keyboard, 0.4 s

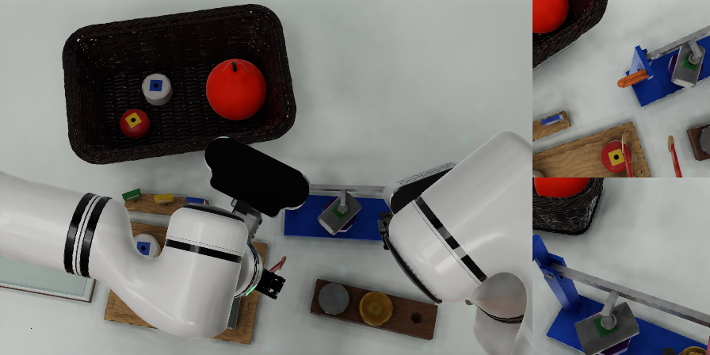R 169 945 237, -18 86 47, 94 0 35, 28. L -20 863 153, 8 98 15, 89 0 -46, 46. Camera 1025, 0 96 29, 100 0 0

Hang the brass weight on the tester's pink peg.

R> f6 z13 L> x1
